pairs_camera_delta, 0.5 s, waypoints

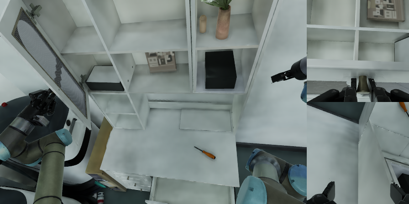R 575 -107 843, 8 12 99, -97 25 5, 87. L -448 -51 851, 36 -76 54, 20 63 75, 21. Camera 1388, -18 -58 -79

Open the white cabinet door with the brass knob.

L: position x=+0 y=+0 z=+0 rotation rx=+0.0 ry=+0.0 rz=+0.2 grip=+28
